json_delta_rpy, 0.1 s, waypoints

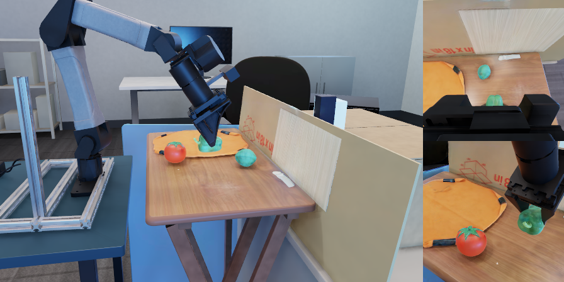R 299 -91 83, 56 -4 -83, -6 -100 1, 37. Camera 151 -897 317, 18 94 -28, 98 -19 1

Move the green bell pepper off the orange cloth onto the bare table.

{"arm": {"position": {"x": -0.1, "y": -26.2, "z": -33.4}, "rotation": {"roll": 0.7, "pitch": -2.7, "yaw": 3.3}, "grip": 0.31}}
